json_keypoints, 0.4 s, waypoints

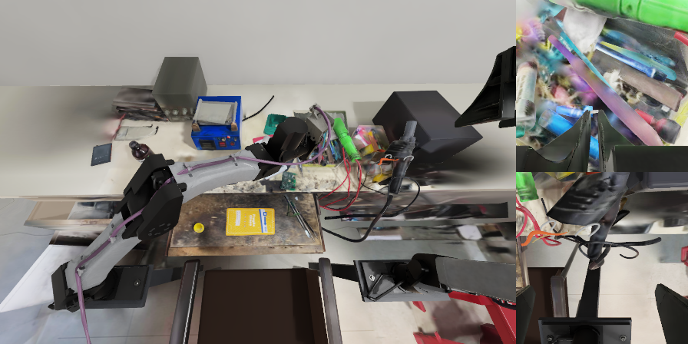R 280 -441 388, 49 1 -87, -1 -100 -2, 87. L 391 -205 153, 51 -81 -28, -84 -54 0, 5. Camera 53 -4 633, 45 -1 -89, -2 -100 1
{"right": {"points": [221.4, -442.7, 492.6, 280.7, -387.6, 389.1, 280.0, -494.6, 387.0]}, "left": {"points": [329.4, -107.5, 186.9, 380.6, -211.3, 152.8, 401.7, -197.9, 152.8]}}

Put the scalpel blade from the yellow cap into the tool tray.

{"right": {"points": [221.4, -442.7, 492.7, 280.7, -387.6, 389.2, 280.1, -494.5, 387.2]}, "left": {"points": [330.3, -108.3, 187.7, 383.7, -210.9, 154.1, 400.6, -200.1, 154.1]}}
